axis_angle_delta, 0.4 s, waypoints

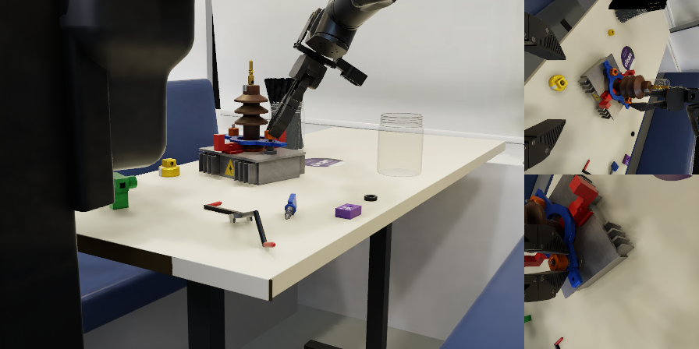R 474 4 110, -33 37 -87, -75 -66 1, 24. L 313 302 204, 46 -64 -61, -81 -59 0, 84. Camera -680 -699 297, 83 53 -21, 54 -84 0

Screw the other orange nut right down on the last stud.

right position: -0.3 -0.2 0.0; rotation: 0.02 -0.02 -1.00 21.5; gripper: 1.1
left position: 0.0 0.0 0.0; gripper: 8.5
